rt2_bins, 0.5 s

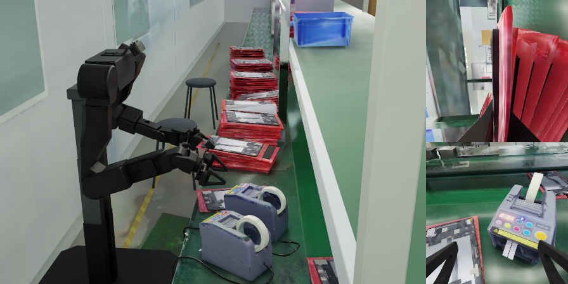R 436 -223 166, 93 0 -38, -1 -100 -4, 99. L 338 294 98, 98 -19 -7, -7 1 -100, 9. Camera 544 -1771 857, -9 94 -34, 100 9 0

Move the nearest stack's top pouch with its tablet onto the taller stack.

0 128 128 128 128 128 128 3 129 127 151 128 123 128 255
